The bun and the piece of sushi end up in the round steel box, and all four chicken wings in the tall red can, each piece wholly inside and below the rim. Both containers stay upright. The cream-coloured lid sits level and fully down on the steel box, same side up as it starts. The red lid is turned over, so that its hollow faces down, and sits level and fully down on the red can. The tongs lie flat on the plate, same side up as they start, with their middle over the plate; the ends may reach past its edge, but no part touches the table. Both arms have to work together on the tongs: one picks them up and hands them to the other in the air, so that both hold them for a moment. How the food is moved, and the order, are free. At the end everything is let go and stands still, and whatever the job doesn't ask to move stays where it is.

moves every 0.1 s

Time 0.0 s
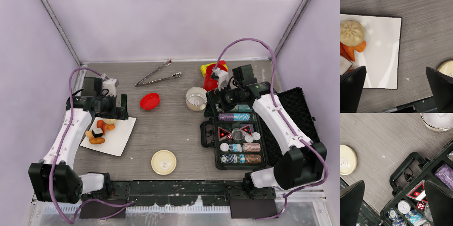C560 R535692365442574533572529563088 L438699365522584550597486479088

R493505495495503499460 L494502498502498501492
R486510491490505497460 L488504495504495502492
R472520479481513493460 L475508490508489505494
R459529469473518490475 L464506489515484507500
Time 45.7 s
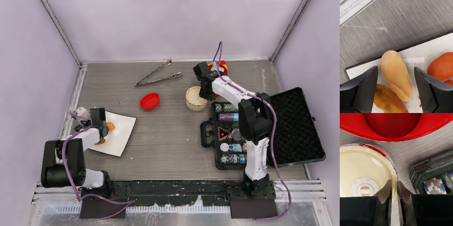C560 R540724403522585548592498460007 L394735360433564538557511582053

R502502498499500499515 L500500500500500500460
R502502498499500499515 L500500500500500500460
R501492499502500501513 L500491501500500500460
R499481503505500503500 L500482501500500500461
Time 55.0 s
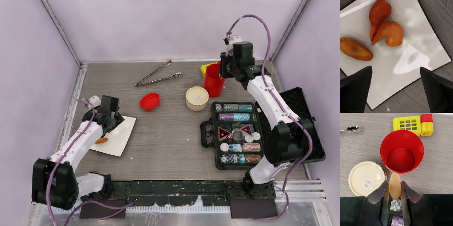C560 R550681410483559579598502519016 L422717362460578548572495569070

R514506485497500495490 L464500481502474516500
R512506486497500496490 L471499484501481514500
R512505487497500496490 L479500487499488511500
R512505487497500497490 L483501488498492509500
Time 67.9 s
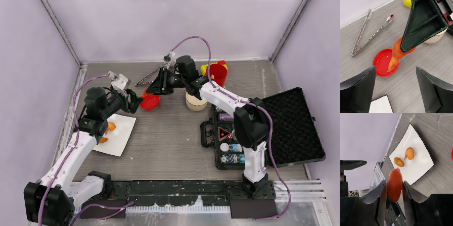C560 R472685389410535526543582538022 L459677377556524579581504442058

R585488546523522479490 L432551488482490515500
R592490539524522475490 L428571484477489516500
R595497533522522471490 L427582477474490516500
R599505524517521467490 L430587465471491513511
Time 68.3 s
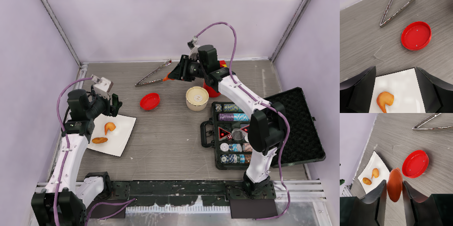C560 R497680404428542555567561542022 L434687376537540584589510456060

R603510519514520465490 L433589455469492510511
R606512510510519463490 L444582447470493506508
R608511502508518462490 L454575442471495502500
R601508493505516463490 L473562446475498499500
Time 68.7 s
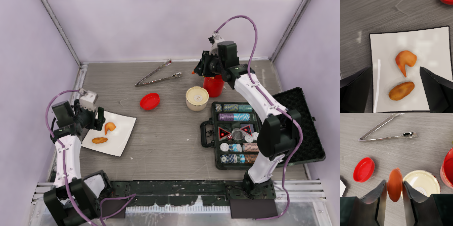C560 R526680411456552573590532530022 L411705366519559578594511469069

R593506487503514465490 L486552452479500496500
R574506483500510471490 L500541461483503494500
R558507482499507476490 L506534468486503493500
R541508483497504483490 L510528475489504493500
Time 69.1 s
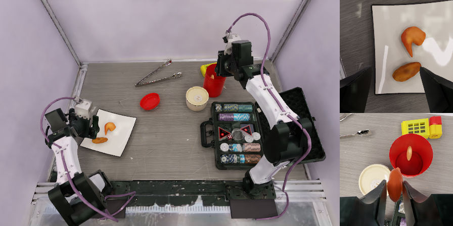C560 R547680410479557579598507520022 L406711359516566573595510470069

R529509483497502487490 L513524479490504493500
R519507485497500492490 L513522482491503493500
R513506486497500494490 L513521483491503493500
R509504487498499496490 L513520484491502493500
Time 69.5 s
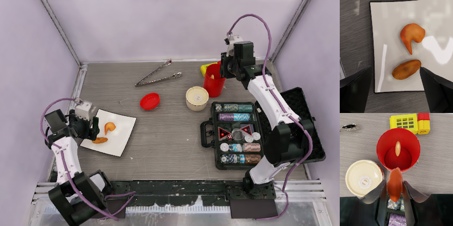C560 R551681409485560579598501519022 L406712358517567572595509469069

R508503488498499497490 L513520484491502492500
R507502489 L512518485492502493500
R507502489 L509513489494501495500
R506502490 L505506494497501497500
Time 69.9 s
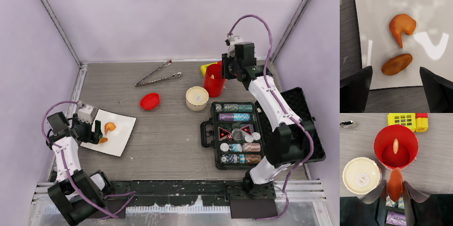C560 R553681408486561578598499519022 L409717354522571567594502467069

R503502493 L502501498
R500502497
R499503499 L499499501
R498503500 L498498502
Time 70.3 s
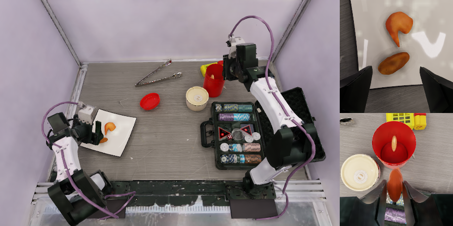C560 R553681406486561578598498519022 L410718353523572566594500467069

R499502501 L498498502
R499502501 L498498502
L498498502
L498498502
L498498502
L499498502
L499498502
L499498502
L499498502
L499498502
L499498502
R498501507499500500490 L499499502501504501478
